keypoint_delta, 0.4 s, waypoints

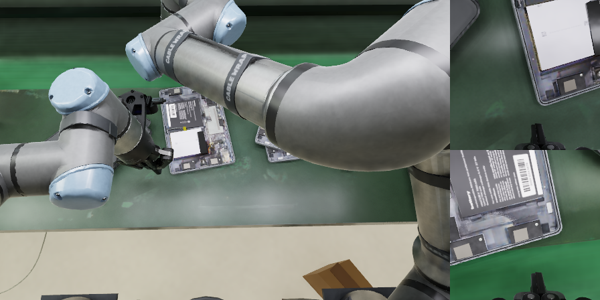R -132 680 550, -19 98 1, -98 -19 5, 0. L -149 678 259, 19 98 -1, 98 -20 -5, 0. Camera 747, 1 91 41, 100 -1 0

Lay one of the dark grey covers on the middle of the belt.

R486494493505502503505502506 L466496499499501495490502500
